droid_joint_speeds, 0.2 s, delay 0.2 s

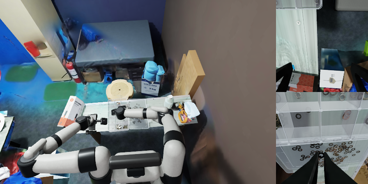R joints -55 2 -81 -86 -17 78 -63, 424 42 87, 12 -16 -98, 99 2 12, 9. L joints -65 86 -82 -129 -1 32 -54, 312 284 159, 2 0 -100, -100 0 -2, 89. Camera -87 -8 1194, 54 -3 -84, -8 -100 -1

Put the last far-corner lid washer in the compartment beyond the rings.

[0.05, -0.09, -0.05, 0.02, -0.01, 0.08, 0.03, 0.97, 0.00, 0.00, 0.00, 0.00, 0.00, 0.00, 0.00, 0.01]
